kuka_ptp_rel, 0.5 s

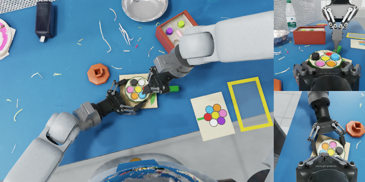R joints 33 54 -110 106 53 -9 -26, 332 -55 63, -12 48 -87, 97 24 0, 0. L joints 78 -58 1 -98 -12 1 28, 359 -45 21, 41 -85 -33, -90 -44 0, 90. Camera 80 2 1021, 27 -4 -96, -13 -99 0

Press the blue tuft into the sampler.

R: PTP_REL {A1 -1.67, A2 0.67, A3 -0.20, A4 -1.19, A5 -0.52, A6 0.64, A7 0.85}
L: GRIP(49.4)
